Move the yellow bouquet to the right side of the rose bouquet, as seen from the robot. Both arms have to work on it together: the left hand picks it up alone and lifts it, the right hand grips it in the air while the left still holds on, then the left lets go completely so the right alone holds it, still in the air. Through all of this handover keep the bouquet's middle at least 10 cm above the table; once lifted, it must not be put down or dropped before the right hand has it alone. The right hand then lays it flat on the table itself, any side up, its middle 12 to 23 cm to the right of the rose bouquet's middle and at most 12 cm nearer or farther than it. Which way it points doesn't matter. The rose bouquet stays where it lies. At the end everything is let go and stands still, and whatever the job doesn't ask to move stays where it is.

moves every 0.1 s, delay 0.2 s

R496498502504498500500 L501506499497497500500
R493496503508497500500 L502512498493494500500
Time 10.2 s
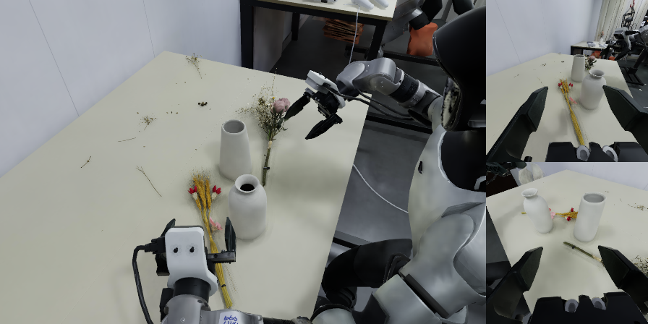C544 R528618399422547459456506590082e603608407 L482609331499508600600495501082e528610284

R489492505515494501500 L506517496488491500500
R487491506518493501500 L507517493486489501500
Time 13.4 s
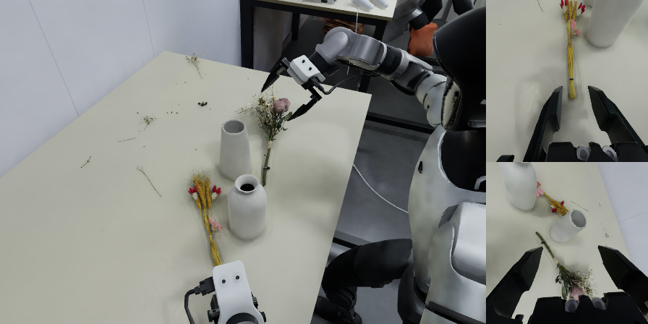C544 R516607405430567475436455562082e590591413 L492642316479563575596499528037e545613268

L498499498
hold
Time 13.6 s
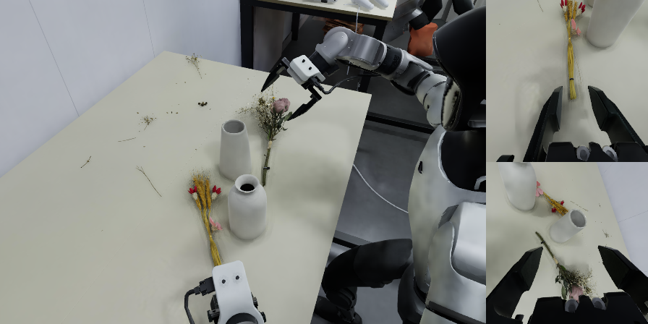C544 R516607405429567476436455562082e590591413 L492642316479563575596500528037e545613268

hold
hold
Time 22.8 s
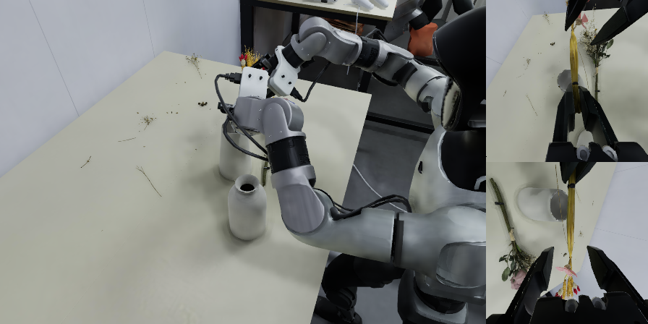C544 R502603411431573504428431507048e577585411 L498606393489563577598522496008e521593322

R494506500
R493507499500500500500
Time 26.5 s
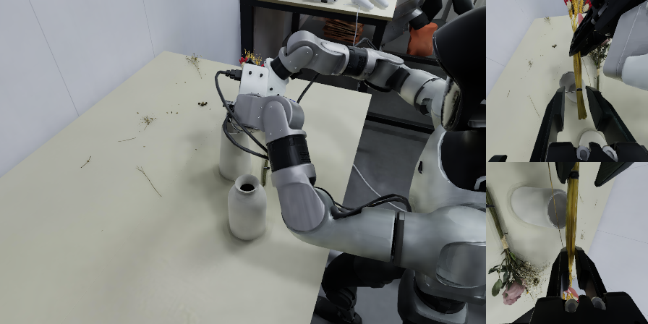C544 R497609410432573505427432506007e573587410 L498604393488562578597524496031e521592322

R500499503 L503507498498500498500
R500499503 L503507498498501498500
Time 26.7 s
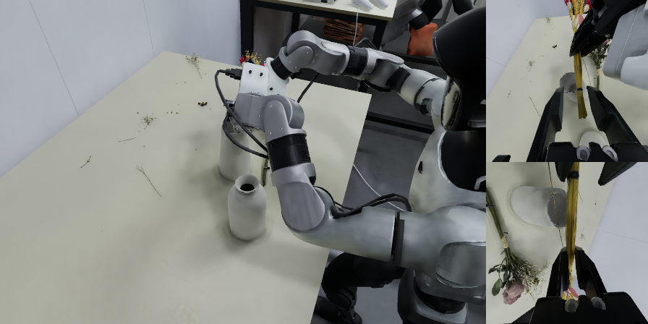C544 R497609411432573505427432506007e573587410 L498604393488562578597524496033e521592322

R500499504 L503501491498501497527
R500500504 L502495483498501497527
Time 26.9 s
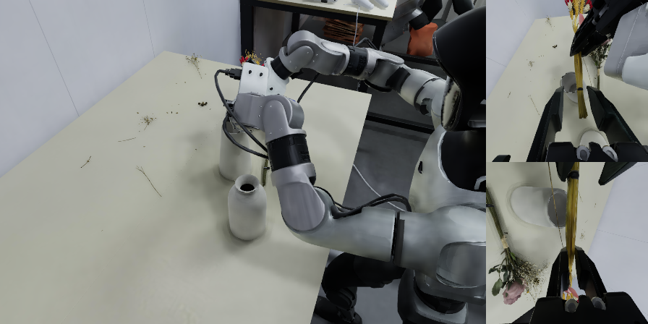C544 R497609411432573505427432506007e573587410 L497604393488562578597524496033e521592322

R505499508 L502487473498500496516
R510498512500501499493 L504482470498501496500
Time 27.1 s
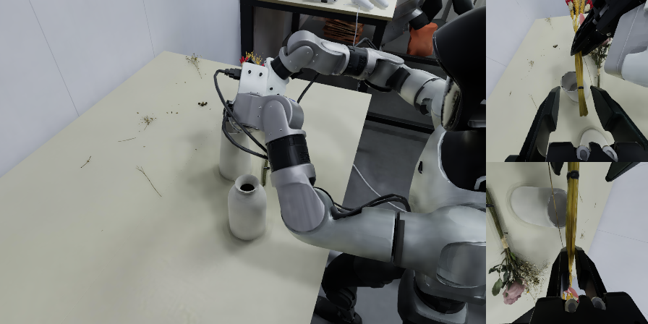C544 R497609411432573505427432506007e573587410 L497603392487562578597524497051e521591321

R510497512 L505487477498501496500
R515498517500500497493 L507491481498502496500
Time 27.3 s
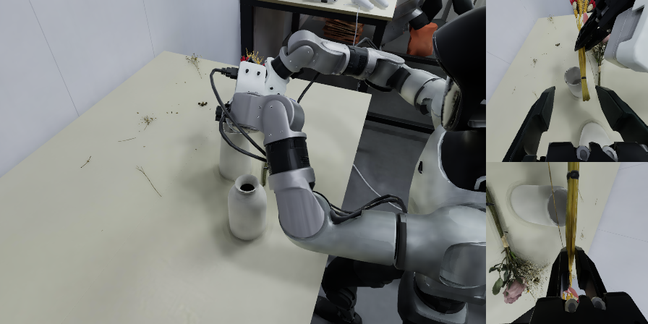C544 R498609412432573506427432507007e574587410 L496600387486562577597525498060e519590318

R523502526500501494493 L506493482498502496500
R520502524500501495493 L504495485499501496500
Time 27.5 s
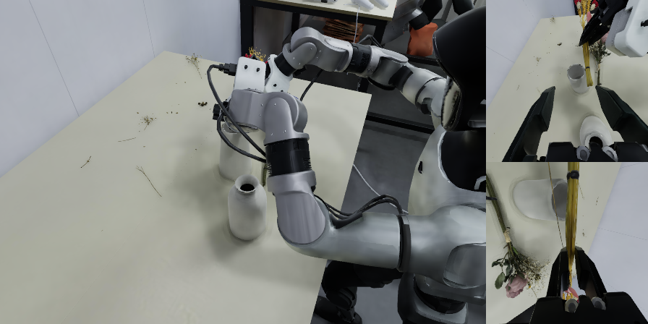C544 R500609413432573506427432506007e575587410 L495596383486562577597525498060e518588315

R521504522501501496493 L505501493499501496500
R524506524501501495493 L506505498498502496500
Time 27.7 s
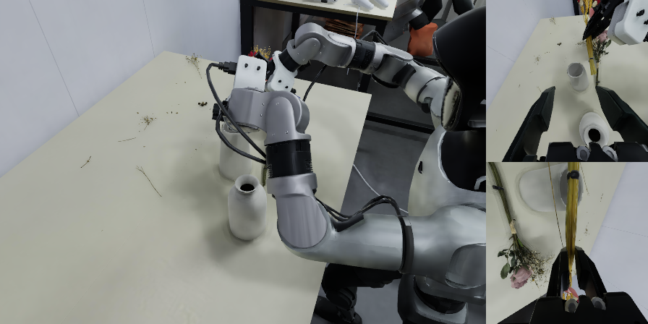C544 R504609418436576506424435506007e578586411 L495594380486562577597524498060e518587313

R528507529502502494493 L505506498498501496500
R528506528501501495493 L504507498498501496500
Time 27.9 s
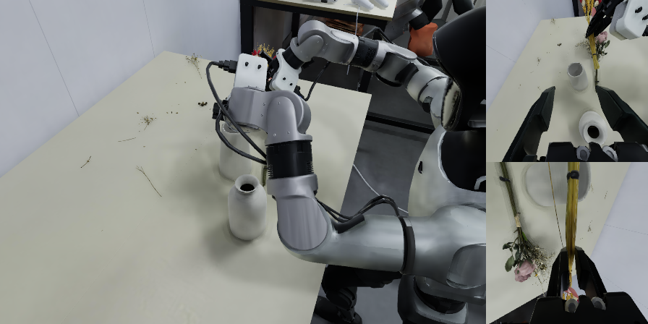C544 R507610421438578507422437505007e580585412 L496593379487562578597524497060e518586312

R531507529501502495493 L503508498498500496500
R531506528501502495493 L503508498498501496500
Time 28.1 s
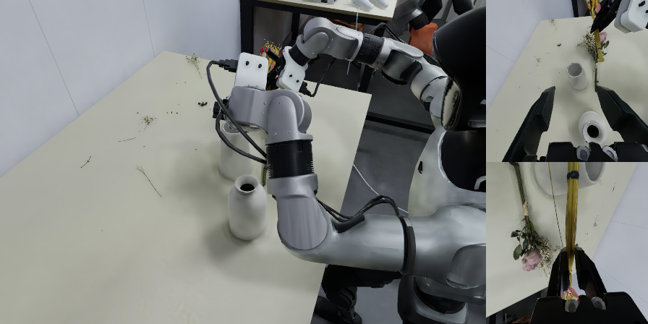C544 R512611426441580508420440505007e583584412 L496592379487562578597524497060e518586312

R531507527501502495493 L503508498498500496500
R532509526501503495493 L503508499498501496500
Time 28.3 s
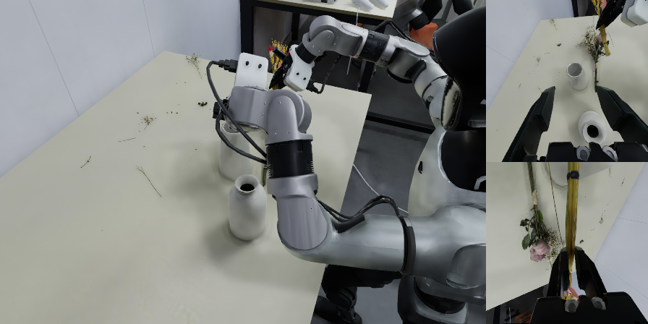C544 R518613431444582510418443505007e586584413 L496592379487562578597524497060e518586312

R533510526501503495493 L503508499498501496500
R531512525500503496493 L503508499498501497500
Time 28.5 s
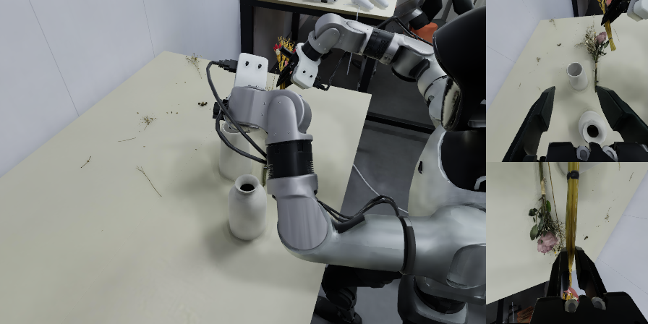C544 R523614435447584511416446505007e589583413 L496592379487562578597524497060e518586312

R530516524499504496493 L504507499498501497500
R531519524499505496493 L504507499498501497500
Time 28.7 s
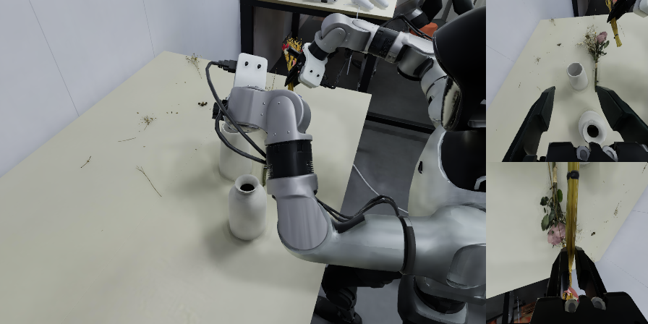C544 R528616439450586512414449506007e591582413 L496592379487562578597524497060e518586312

R530524522500505496493 L504508499498501497500
R528527521500505496493 L504508499498501497500
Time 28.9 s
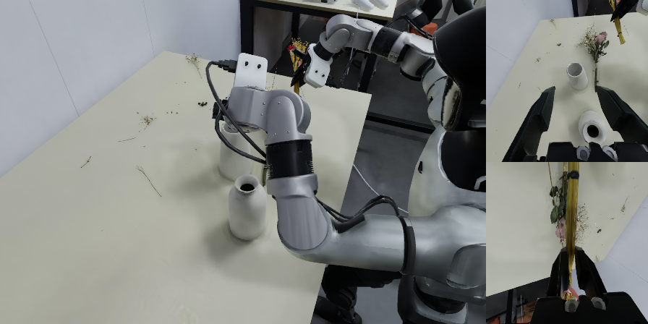C544 R533619443452587512413451507007e592583413 L496592379487562578597524497060e518586312

R527528521500505496493 L504508499498501496500
R522532520500506497493 L504508499498501496500
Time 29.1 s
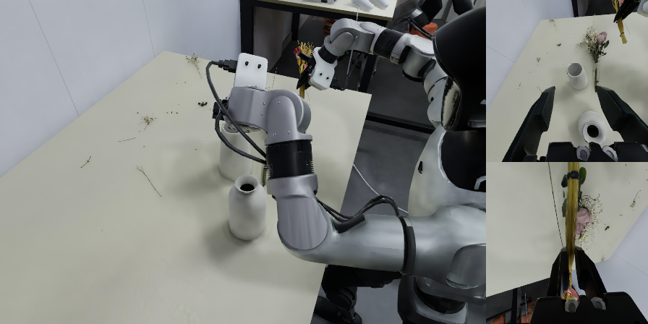C544 R537624446454588512412453509007e593583413 L496592379487562578597524497060e518586312

R517539516499507497493 L504508499498500496500
R514540514500508497493 L503508498498500496500
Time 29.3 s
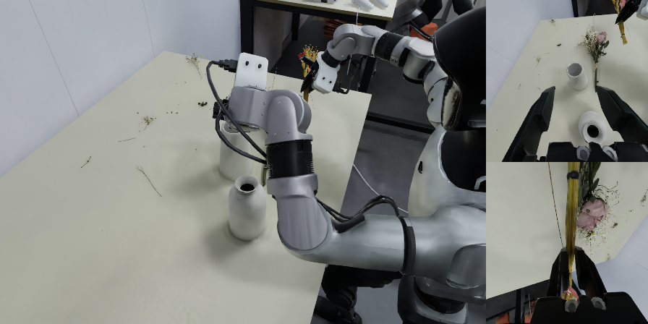C544 R541628449456589513412454512007e593585413 L496592379487562578597524497060e518586312

R510538512500508497493 L503508498498500496500
R506537510500508498493 L504507499498501497500
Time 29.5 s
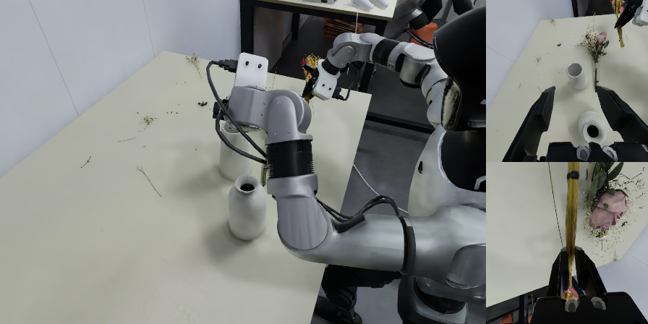C544 R542633450456589513412455514007e592587413 L496592379487562578597524497060e518586312

R503531508501508498493 L504507499498501497500
R503522508502507499493 L504507499498501497500
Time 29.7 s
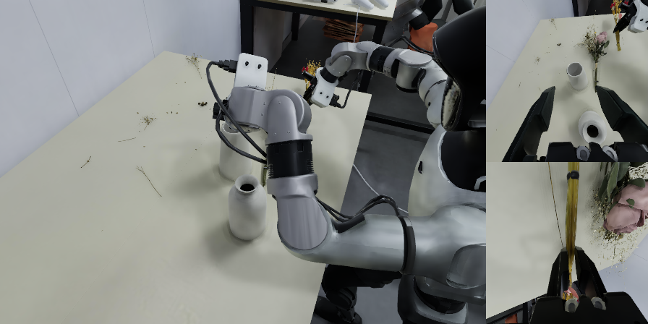C544 R542641451458590513412456518007e590591413 L496593379487562577597524497060e518586312

R504514507502505499493 L504507499498501496500
R505512505501503498493 L504507499498501496500
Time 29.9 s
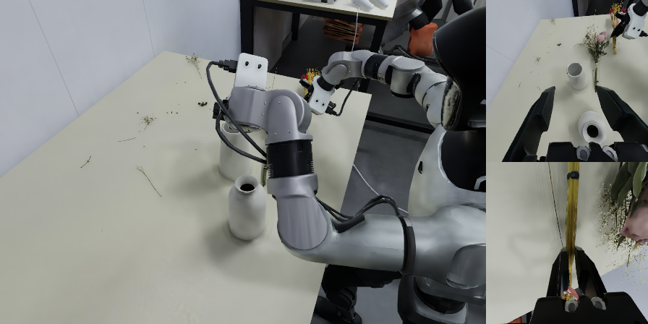C544 R541646452458590515413456521007e588593412 L496593379487562577597524497060e518586312

R507507506501503497514 L503507499498501497500
R507503505501502498511 L502506499
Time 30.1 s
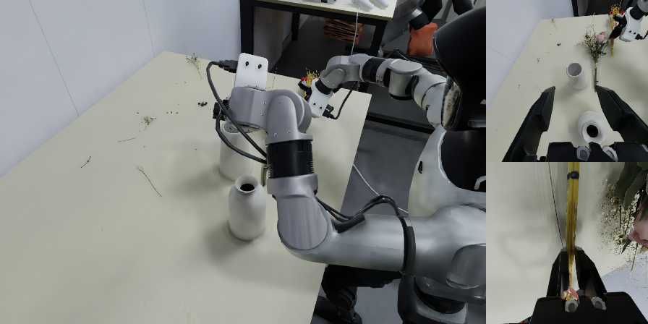C544 R541648452457589515413455522007e587594412 L496593379487562577597524497060e518586312

R507502504501502498509 L502506499
R507502504 L502506499
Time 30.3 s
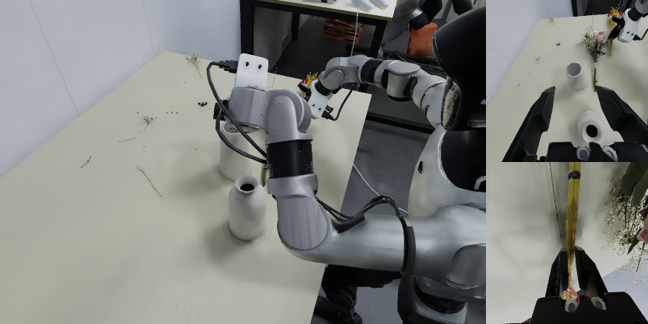C544 R541649452458589516413455523012e586595412 L496593379488562577597523497060e518586312

R507501505 L502505499
R508501505 L502505499
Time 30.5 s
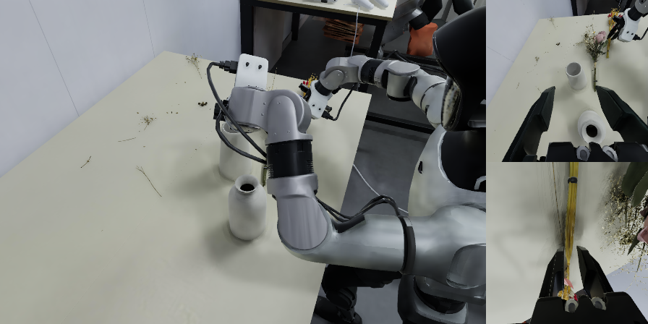C544 R541650452458590516413456523016e586595412 L496593379488562577597523496060e518586312

R507497504501501498517 L502505499
R507493504501501498517 L502505499
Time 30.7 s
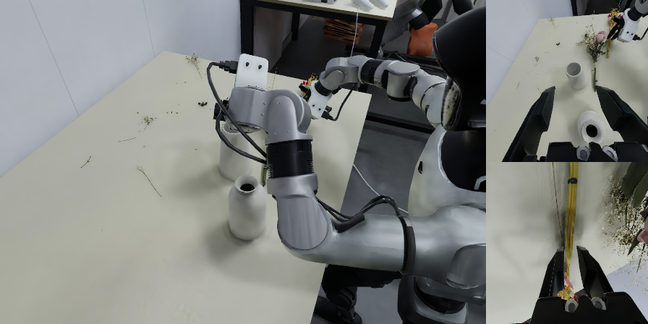C544 R541650452458590516413456523016e586595412 L496593379488562577597523496060e518586312

R509486504501502499517 L502505499
R508482502501502500509 L501505499
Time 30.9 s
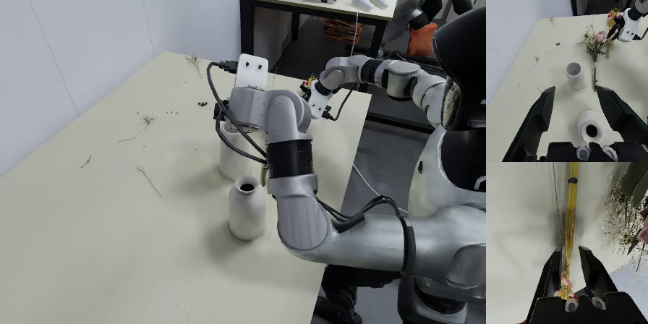C544 R541649452459590516413456523027e587595412 L496593379488563577597523496060e518586312

R509478501500502500505 L500504499
R508478499 L500503499
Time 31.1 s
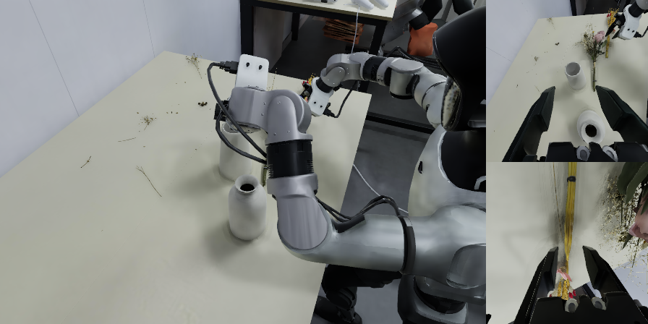C544 R542646453459590517413456522036e589593412 L497593379489563577597522496060e518586312

R508480500 L500503499
R508484500 L500503499
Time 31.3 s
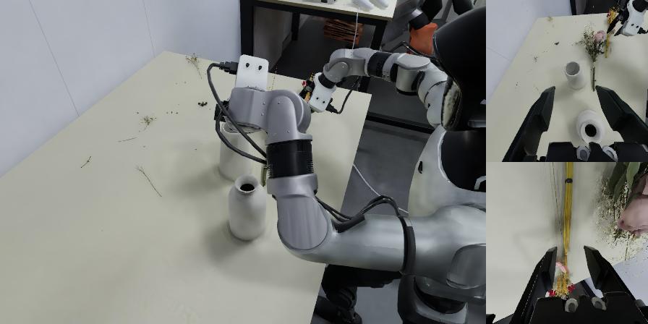C544 R543643452459590517413456522038e591591413 L497594379489563577598522496060e518586312

R506489501 L500502499
R507491502 L500502499
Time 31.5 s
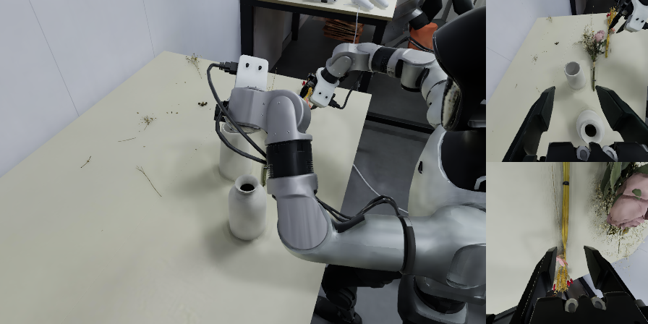C544 R544640452459590517413456522038e593589413 L497594379489563577598522496060e518586312

R507492502
R508491503
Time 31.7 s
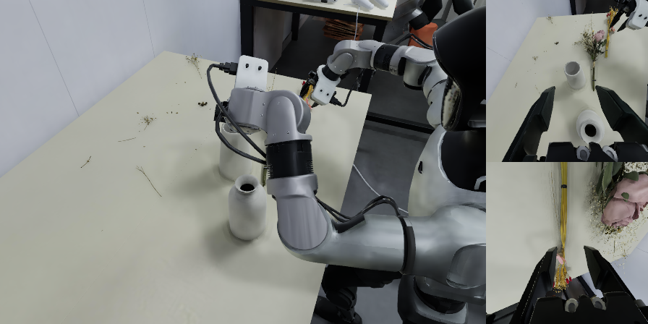C544 R544638451459590517413456522038e594588413 L497594379489563577598521496060e518586312

R507491503
R507491503
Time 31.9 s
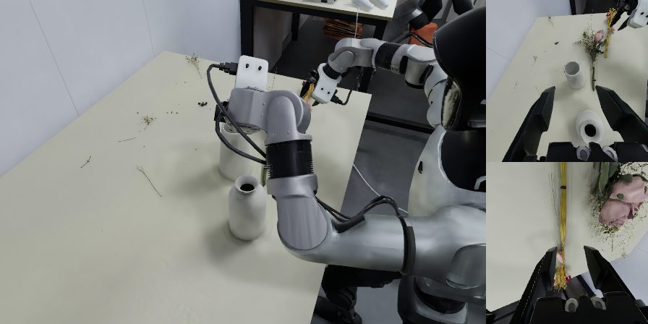C544 R544636451459590516413456522038e595587413 L497594379490563577598521496060e518586312

R507492503
R506495503
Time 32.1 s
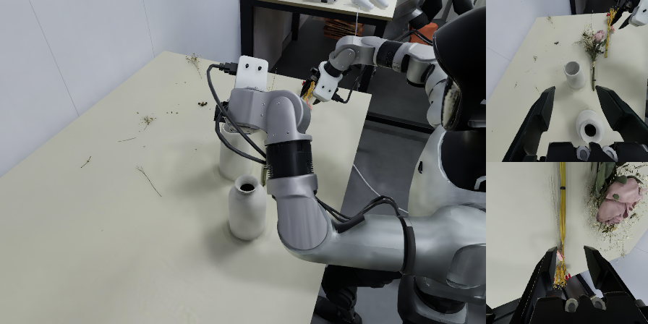C544 R544635451459590516413456522038e595586413 L497594379490563577598521496060e518586312

R506498503 Le499497496
R506499504 Le499497496
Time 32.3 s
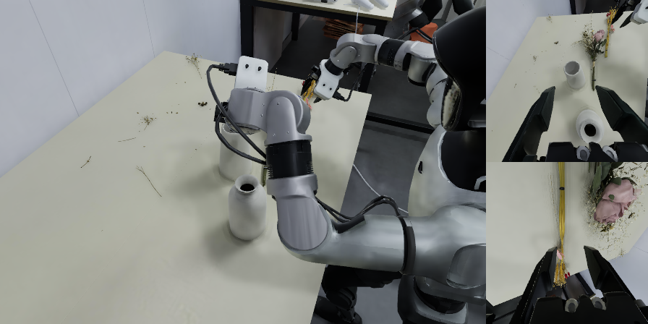C544 R545633451459590516413456522038e596586413 L497594379490564577598521496060e518586312

R506499504
R506499505 L501497503
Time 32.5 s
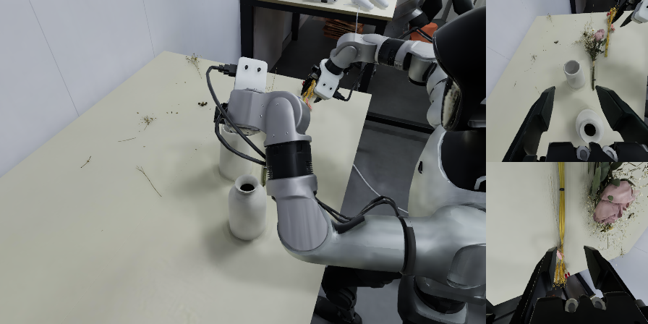C544 R545633451459590516413456522038e596585413 L497595378490564576598520496060e517586312

R505500504 L500496502
R506500504 L500497501
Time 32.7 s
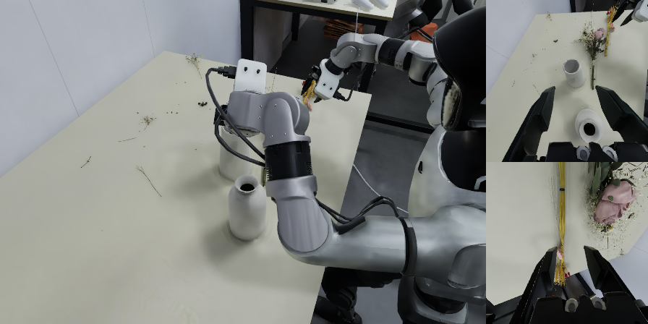C544 R545633451459590516413456522038e596585413 L497595378490564576598520496060e517586311

R505500504 L501498501
R505499504 L500498501
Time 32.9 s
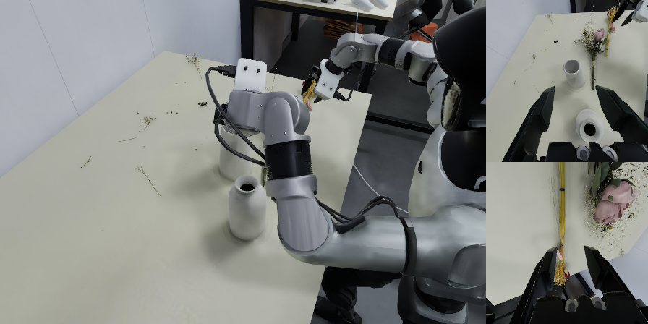C544 R545633451459590516413456522038e596585413 L497595378490564576598520496060e517585311

R505499505 L500498501
R505499504 L501498501
R505499504 L501498501
R504499504 L501498501
R505499504 L501498501
R505499504 L501498501
R505499504 L501498501
R505499504 L501498501
R505499504 L500498501
R505499504
R505499504
R505499504
R503500503
R503500503
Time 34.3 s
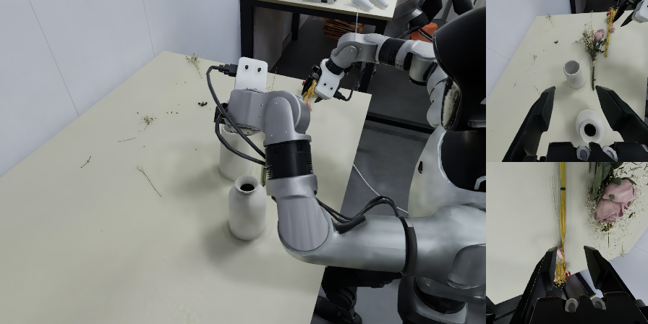C544 R545633451459590516413456523038e596585413 L497594378490564576598521496060e517585311

R503500503
R503500503
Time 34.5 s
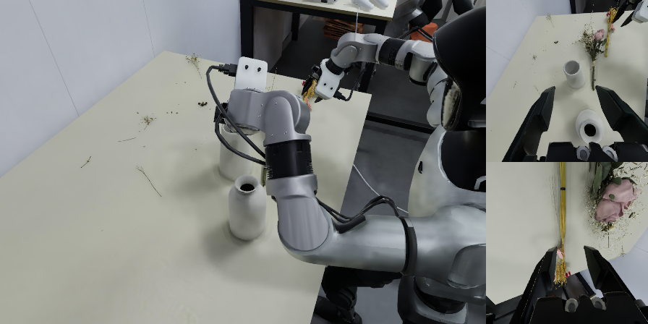C544 R545633451459590516413456523038e596585413 L497594378490564576598521496060e517585311

R503500503
R503500503
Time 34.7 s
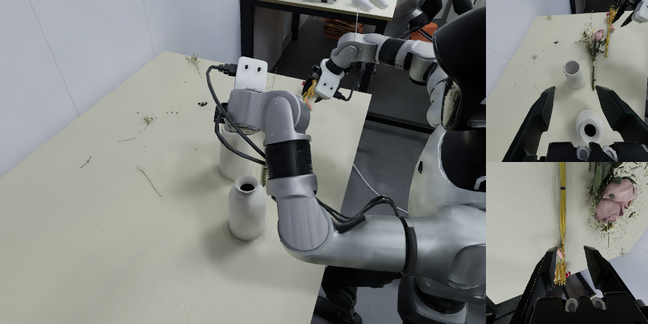C544 R545633451459590516413456523038e596585413 L497594379490564576598521496060e517585311

R503500503
R503500502
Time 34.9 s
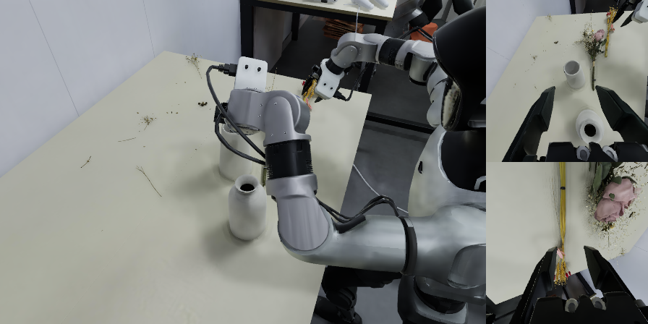C544 R545633451459590517413456523038e596585413 L497594379490564576598521496060e517585311

R503500502
R503500502
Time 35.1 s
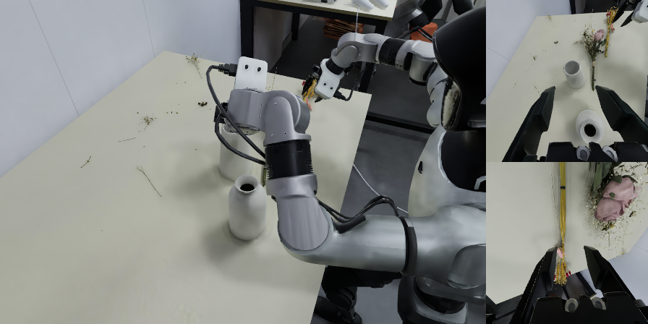C544 R545633451459590517413456523038e596585413 L497594379490564576598521496060e517585311

R503500503
R503500503
